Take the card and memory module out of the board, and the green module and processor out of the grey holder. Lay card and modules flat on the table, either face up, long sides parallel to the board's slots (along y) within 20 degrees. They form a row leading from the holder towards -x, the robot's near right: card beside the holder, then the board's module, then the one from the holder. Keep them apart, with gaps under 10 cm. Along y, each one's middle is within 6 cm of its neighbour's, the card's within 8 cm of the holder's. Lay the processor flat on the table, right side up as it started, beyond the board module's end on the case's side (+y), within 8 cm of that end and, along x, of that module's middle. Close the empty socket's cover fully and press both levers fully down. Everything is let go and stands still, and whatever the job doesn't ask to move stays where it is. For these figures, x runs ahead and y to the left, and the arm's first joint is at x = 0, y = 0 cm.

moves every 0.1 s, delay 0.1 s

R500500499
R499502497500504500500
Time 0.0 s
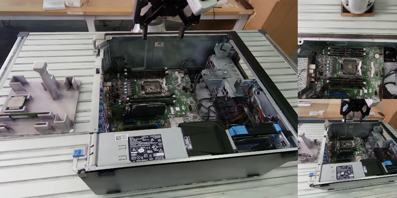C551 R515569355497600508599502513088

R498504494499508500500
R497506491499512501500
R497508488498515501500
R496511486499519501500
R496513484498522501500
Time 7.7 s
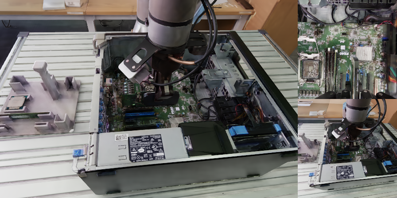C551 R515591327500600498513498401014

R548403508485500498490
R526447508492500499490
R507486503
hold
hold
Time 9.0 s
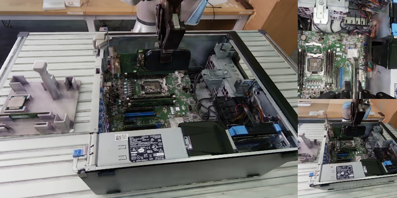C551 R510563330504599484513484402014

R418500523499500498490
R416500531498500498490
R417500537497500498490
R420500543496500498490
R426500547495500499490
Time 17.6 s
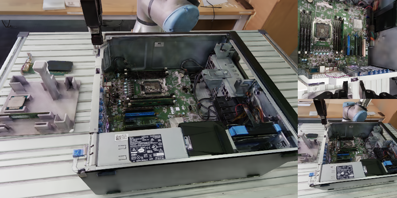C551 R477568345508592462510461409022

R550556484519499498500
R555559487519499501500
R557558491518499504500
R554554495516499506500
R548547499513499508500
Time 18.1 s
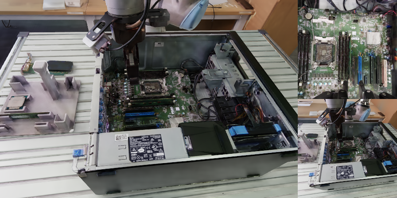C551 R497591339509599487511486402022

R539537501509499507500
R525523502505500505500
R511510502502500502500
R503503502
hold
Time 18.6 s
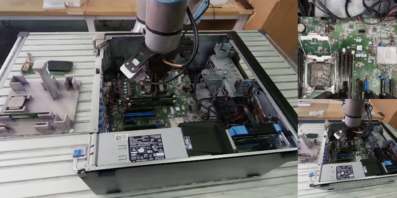C551 R513605339500600500513500401022

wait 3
R500504500
R500508500
R500511500
R500511500
R500511500
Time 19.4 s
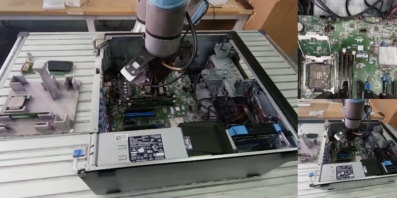C551 R513608339500600500513500401022

R500512500
R500508500
R500506500
R500504500
R500505500
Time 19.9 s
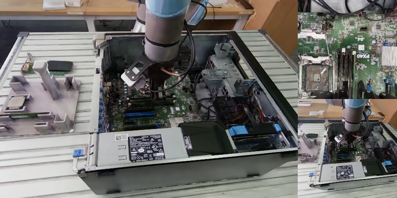C551 R513611339500600500513500401022

R500503500
R500501500500500500478
R500500501500500500478
R500500500500500500480
R500499500
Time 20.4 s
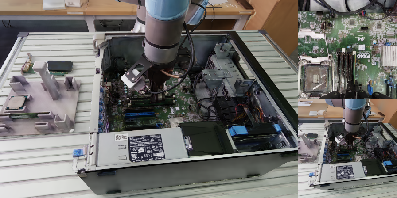C551 R513613339500600500513500401003

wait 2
R500498499
R500498499
R500497499
R500496499
R500494499
R500494499
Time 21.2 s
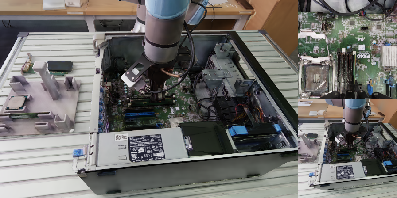C551 R513612339500600500513500401002

R500492499
R500490499
R500486500
R500485500
R500489500
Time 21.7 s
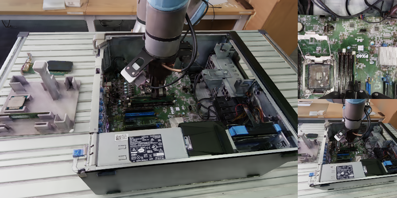C551 R513608339500600500513500401002

R500495499
hold
hold
R494488498499500499498
R480460498494500498498
R465426500489500497498
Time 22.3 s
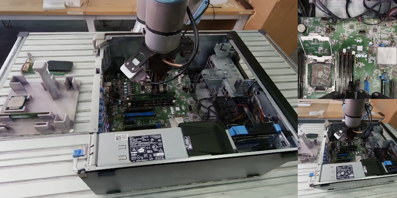C551 R512603339501600499513499401002

R459405508485501498498
R465409515486500499498
R478435516489500501498
R490469509495500501498
R497492503
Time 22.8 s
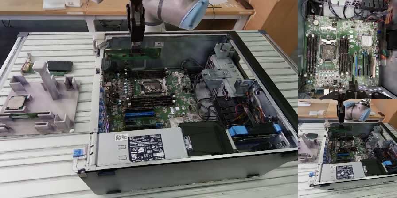C551 R498569343503598480513480403002

hold
hold
hold
R496501501
R486501503
R471502507
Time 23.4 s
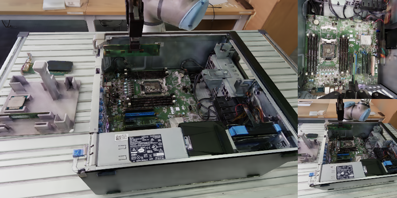C551 R497568344502598480512480403002

R456502512500499499498
R444503518
R436502524500499498498
R431503531499500498498
R429502538
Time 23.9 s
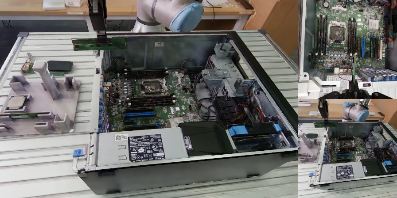C551 R478569350504598480513480403002

R431502545497500499498
R435501550496500499498
R442501553495500500498
R449500552496500501498
R458500549496501501498
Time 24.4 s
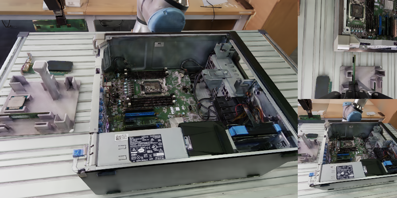C551 R445570372505597475512475404002

R467500542496501501498
R477500533497501501498
R486500521
R494499510
R498500502
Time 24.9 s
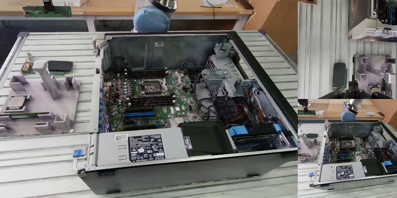C551 R433570387504596471512471405002

hold
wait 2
R495506503498499499498
R481522510496499498498
R464545523492499496498
R455566534489499496498
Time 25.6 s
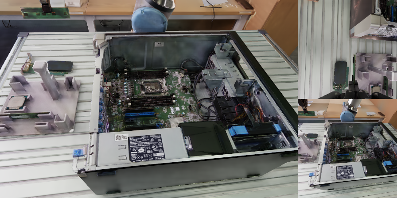C551 R429574390505595468512467406002

R455578544485500496498
R463581547484500498498
R473576545484501499498
R484562536487502501498
R492541523491502501498
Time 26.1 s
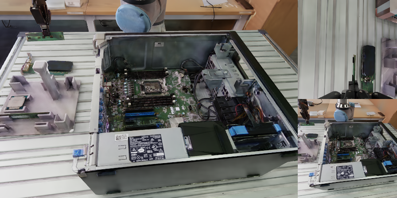C551 R411607409509585448511447416002

R498518510496501501498
R500505503
hold
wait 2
R500505500
R500510500
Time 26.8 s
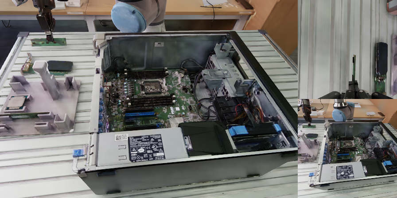C551 R410615413507582443510443419002

R501510500
R501508500
R501506500
R500505500500500500514
R501503500500500500510
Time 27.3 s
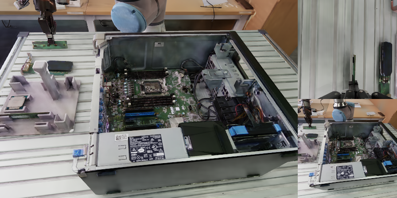C551 R410618413507582443510443419003

R500501500500500500509
hold
R500500502
R500499505
R499499508
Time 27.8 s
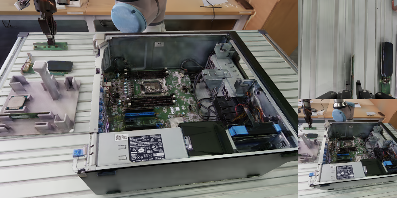C551 R410619414507582443510443419012

R499498508
R499499505
R499494504
R498488505
R499484505500500500512
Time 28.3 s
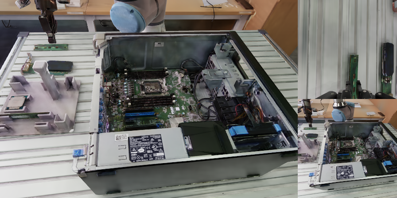C551 R410618416507582443510443419012

R500484502500500500512
R500490500500500500511
R499495500
hold
hold
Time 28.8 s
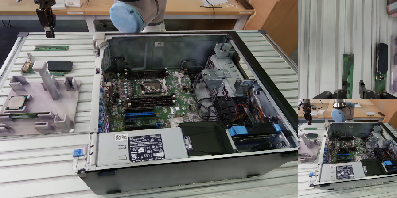C551 R410613417507582443510442419024

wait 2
R499499498
R497498493502499498500
R494496485505498496500
R492494476509497494500
R490492468511497493500
R489489459514496493500
R488486450515496494500
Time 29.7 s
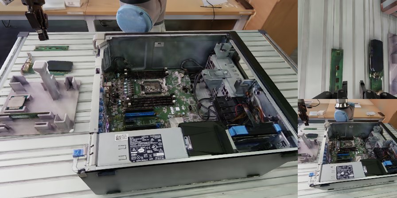C551 R406610407515587453509451413024

R489482440517497496500
R491479433518498498500
R495477426518498501500
R500474421517499503500
R506472417515500506500
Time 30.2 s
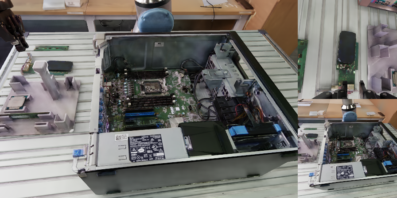C551 R402601378520596479512476404024

R512471416514501507500
R517472419511501509500
R521472424509501509500
R523474433506501509500
R522478444505501508500
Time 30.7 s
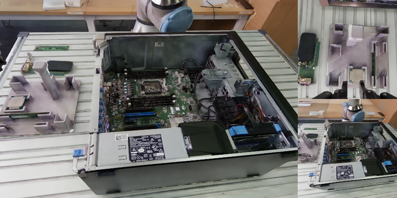C551 R409588342507600496512496401024

R519484459503501506500
R513490475502501503500
R506496490
R501500498
hold
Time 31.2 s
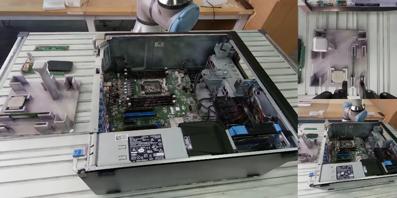C551 R415582328500600500511500401024

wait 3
R501518497
R506558494
R515593493
R518587496
R512546498
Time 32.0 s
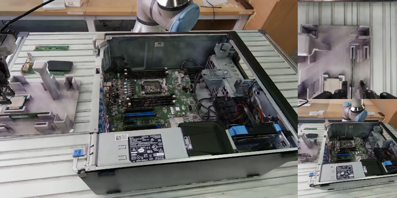C551 R418603326500600500511500401024

R504513500
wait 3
R501504500
R501508500
R501511500
R501511500
